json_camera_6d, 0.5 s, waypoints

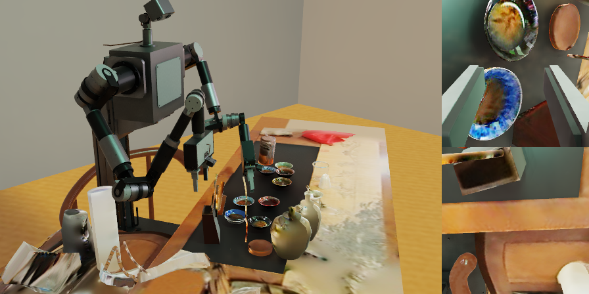R -67 118 1571, 3 94 35, -33 34 -88, 82. L 118 154 1776, 11 91 -39, -3 -39 -92, 30. Camera 876, 0 -94 -34
{"right": {"position": [-0.067, 0.118, 1.571], "rotation": [0.944, 0.091, -0.318, -0.329, 0.339, -0.881], "gripper": 0.082}, "left": {"position": [0.118, 0.154, 1.776], "rotation": [0.994, -0.108, 0.016, -0.028, -0.390, -0.920], "gripper": 0.030}}

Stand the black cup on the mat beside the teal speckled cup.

{"done": true}
